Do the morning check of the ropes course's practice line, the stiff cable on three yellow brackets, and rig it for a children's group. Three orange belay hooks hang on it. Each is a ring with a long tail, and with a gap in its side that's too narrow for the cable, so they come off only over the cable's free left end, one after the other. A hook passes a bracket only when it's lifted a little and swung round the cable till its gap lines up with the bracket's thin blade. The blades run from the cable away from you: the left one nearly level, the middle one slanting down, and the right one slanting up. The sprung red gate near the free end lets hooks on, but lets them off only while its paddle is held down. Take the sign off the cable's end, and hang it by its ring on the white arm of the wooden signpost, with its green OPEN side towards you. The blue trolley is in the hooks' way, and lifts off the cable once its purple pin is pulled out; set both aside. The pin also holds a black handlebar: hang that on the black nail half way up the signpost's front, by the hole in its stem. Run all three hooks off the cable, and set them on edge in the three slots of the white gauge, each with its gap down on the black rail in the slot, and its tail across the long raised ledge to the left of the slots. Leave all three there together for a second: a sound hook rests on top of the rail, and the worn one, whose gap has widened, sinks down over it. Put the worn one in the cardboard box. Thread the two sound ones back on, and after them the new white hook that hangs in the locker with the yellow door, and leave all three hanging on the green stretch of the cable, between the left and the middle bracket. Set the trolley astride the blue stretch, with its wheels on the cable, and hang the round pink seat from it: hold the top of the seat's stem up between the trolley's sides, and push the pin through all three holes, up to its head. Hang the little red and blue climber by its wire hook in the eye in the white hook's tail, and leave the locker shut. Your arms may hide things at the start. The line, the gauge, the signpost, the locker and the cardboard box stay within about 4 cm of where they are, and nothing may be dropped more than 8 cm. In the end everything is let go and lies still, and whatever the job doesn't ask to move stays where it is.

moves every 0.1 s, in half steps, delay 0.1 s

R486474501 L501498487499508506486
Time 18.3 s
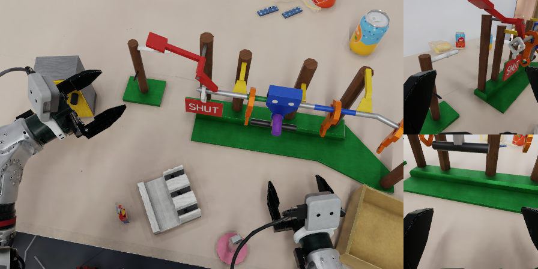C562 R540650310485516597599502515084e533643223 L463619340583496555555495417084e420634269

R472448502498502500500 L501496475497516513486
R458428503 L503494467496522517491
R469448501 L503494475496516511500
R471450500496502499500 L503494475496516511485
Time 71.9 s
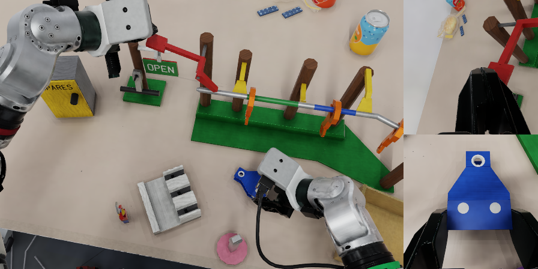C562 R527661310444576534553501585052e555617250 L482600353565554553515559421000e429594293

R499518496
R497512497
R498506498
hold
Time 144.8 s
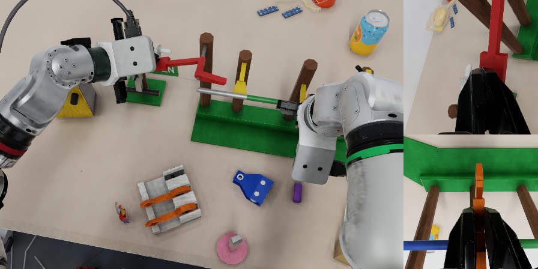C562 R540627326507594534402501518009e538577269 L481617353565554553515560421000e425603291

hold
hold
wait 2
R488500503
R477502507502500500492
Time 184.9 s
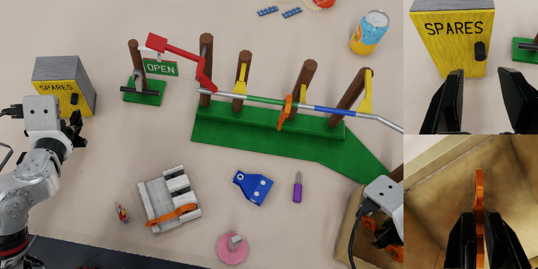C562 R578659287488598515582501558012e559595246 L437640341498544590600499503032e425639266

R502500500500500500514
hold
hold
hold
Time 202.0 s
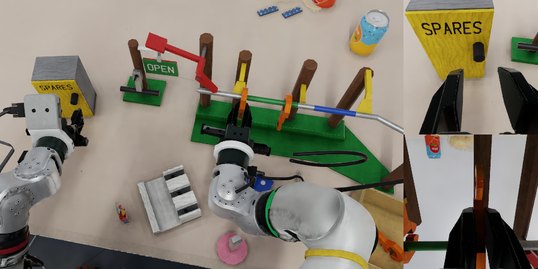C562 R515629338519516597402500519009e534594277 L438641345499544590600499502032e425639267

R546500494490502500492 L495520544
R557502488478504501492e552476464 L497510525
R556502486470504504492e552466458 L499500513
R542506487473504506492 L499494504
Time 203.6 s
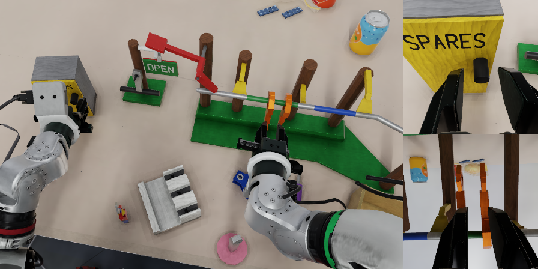C562 R527630326520540589403496523019e548585265 L437644350498544590600499503032e425637270

R512498473489520533500
R509504477485520536500
R512508481486520538505
R517510482486520538505
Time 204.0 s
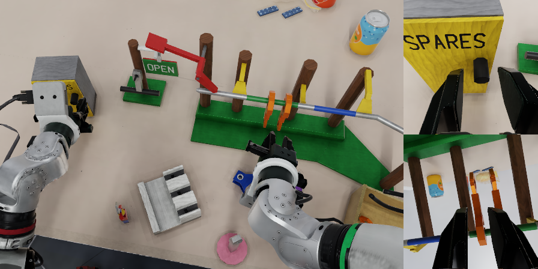C562 R531630322522551583409480537021e551585260 L437644350498544590600499503032e425637270

R517510482486520538506
R515508484485520536500
R513510483485522536505
R513510483485520536500
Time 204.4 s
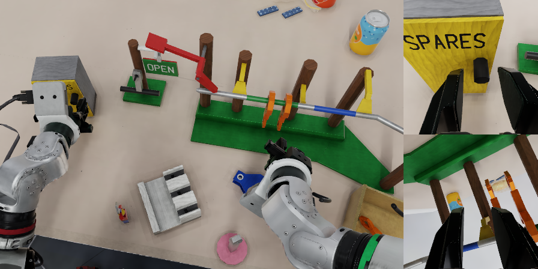C562 R535632319521563575421466551027e554585255 L437644350498544590600499503032e425637270

R515510482486522538506
R515508484486520538500
R515508486486522538506
R517506486486522538500
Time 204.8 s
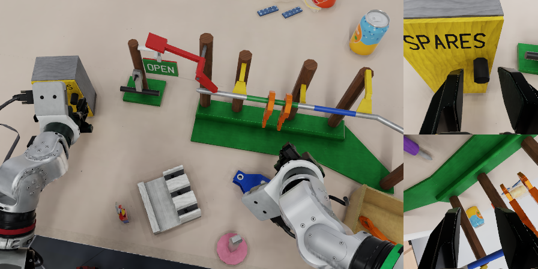C562 R539634315514575564440455566035e556585250 L437644350498544590600499503032e425637270

R517508486485522536505
R517508486485522536500
R515508486487522536505
R517506484488522537500
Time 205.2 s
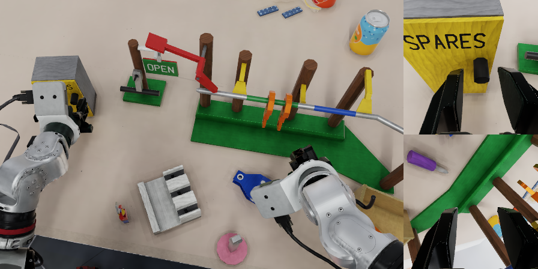C562 R542637312506583556459451577040e557585246 L437644350498544590600499503032e425637270

R517506484488522537506
R517506486486522538500
R515506486486522538506
R517504486486524538500
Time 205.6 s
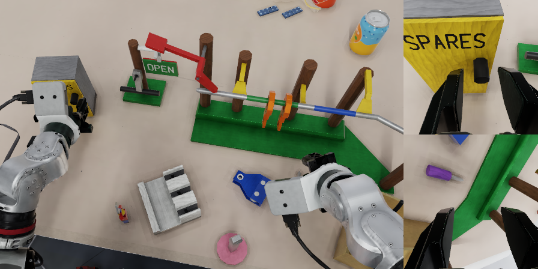C562 R546638309496587549478452585046e558585243 L437644350498544590600499503032e425637270

R517504486488524537505
R518504488488524537500
R520504487487524536506
R520502487488524537500
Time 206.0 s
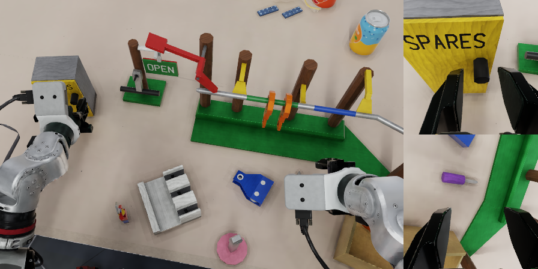C562 R549641305482589541503459591053e558586242 L437644350498544590600499503032e425637270

R519502486488524537506
R519502486488524537500
R520502487488524537505
R520504487486524538500
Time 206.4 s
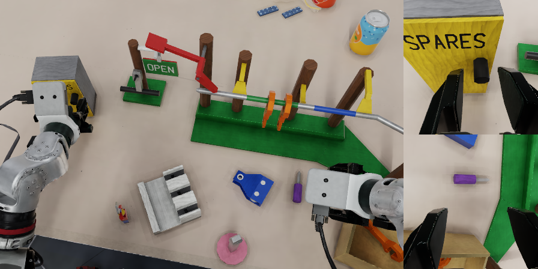C562 R553642302470588537521468593058e559587242 L437644350498544590600499503032e425637270

R520504487486524538505
R518502488488524537500
R518500490489524535506
R515500493490520531500
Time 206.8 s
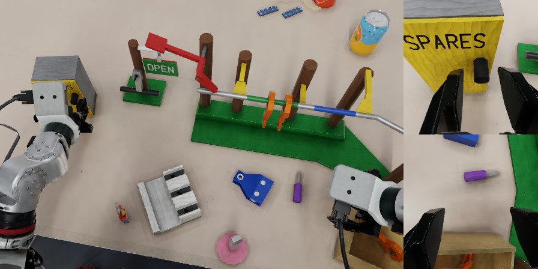C562 R556644299457584533538484591064e559589243 L437644350498544590600499503032e425637270

R515498495493518526500
R515498495495516522500
R515498495495516522500
R513500495493516522500
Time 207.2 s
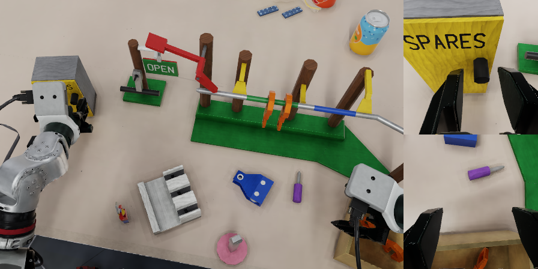C562 R558645297448579532547495588066e559592244 L437644350498544590600499503032e425637270

R511498495496514519500
R508494500500510510500
R505492503503506505500
R503494503
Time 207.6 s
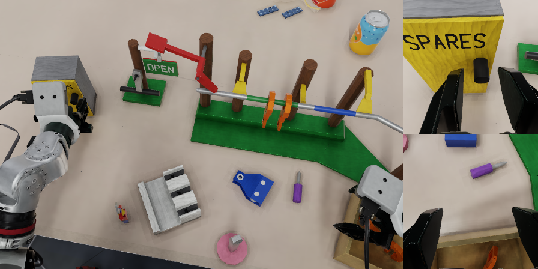C562 R559646296444576533552501586066e559593245 L437644350498544590600499503032e425637270

R503494503
R505496503
R505496503
R505496503
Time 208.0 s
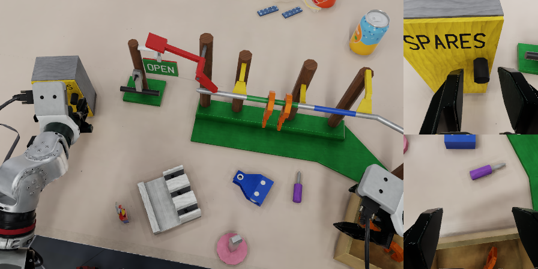C562 R559645296444576534553501585066e559593245 L437644350498544590600499503032e425637270

hold
hold
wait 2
L500500500500502500495
L500498500500502500495
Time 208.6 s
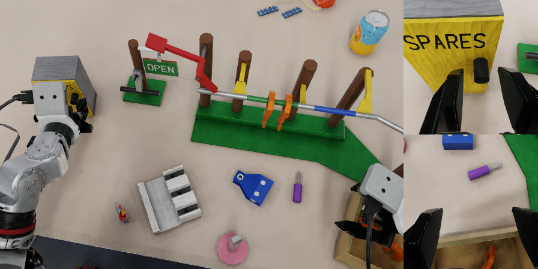C562 R559645297444575535553500585066e559593245 L437644350498544590600499502030e425637270

L500500500500500500490
L500500500500500500490
L500500500500500500490
L502500500500500500490
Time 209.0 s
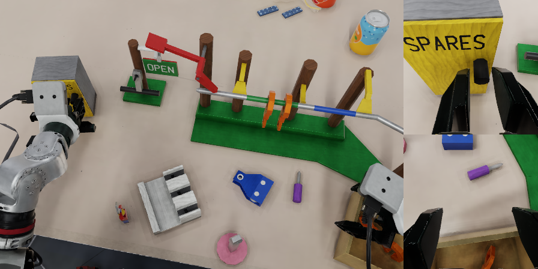C562 R559645297444575535553500585066e559593245 L437644350498544590600499502018e425637270

L500500500500500500492
L500500500500500500493
L502500500500500500494
L500500500500500500495
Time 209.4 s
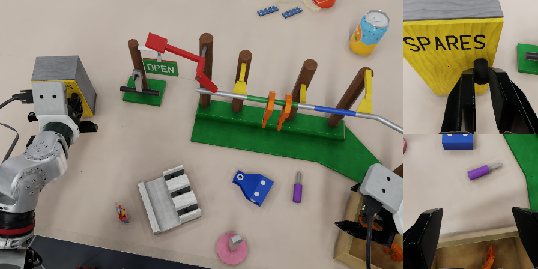C562 R559645297444575535553500585066e559593245 L437644350498544590600500502013e425637270

L502500500500500500505
L500502492500516500500
L498502482500530500500
L497500476500540500500
